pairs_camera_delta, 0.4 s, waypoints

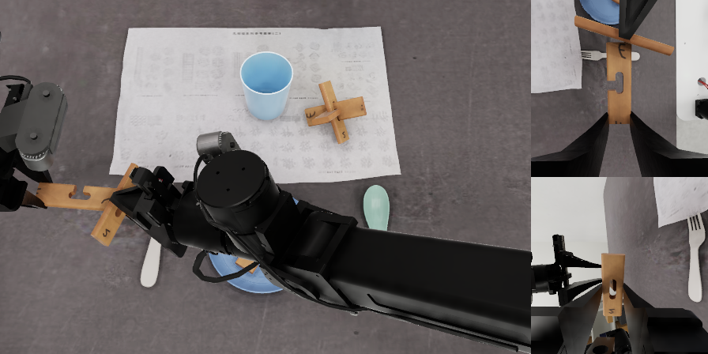R -155 32 602, -88 -13 46, 33 53 78, 27. L -254 15 609, 19 46 87, -8 89 -45, 27. Camera 712, 1 -45 -89

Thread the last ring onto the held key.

R: position x=+0 y=+3 z=+5 rotation rx=+1.8 ry=-5.2 rz=+2.1 grip=-27 | L: rotation rx=+0.0 ry=+0.3 rz=-0.1 grip=-26
